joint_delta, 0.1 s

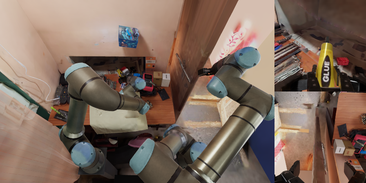R joints 45 -128 112 -96 -71 -41, 371 -366 504, 48 -1 -88, -1 100 -2, 87. L joints 43 -61 118 -158 -35 97, 631 149 170, 68 47 -56, 62 -77 11, 36. Camera -164 17 1155, 55 1 -84, 0 -100 -1

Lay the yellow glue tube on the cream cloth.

L404355640599412399464
